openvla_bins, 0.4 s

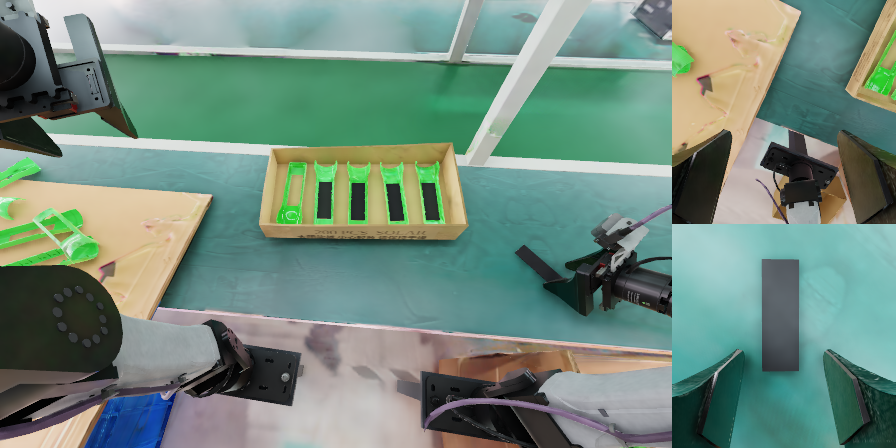R 438 99 531, -42 -24 88, 81 -54 24, 64. L -302 -109 334, -12 5 99, 95 -28 12, 87. Camera 549, -2 -47 -88

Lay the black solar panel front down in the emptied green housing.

126 132 132 125 124 130 188 128 128 128 128 128 128 255
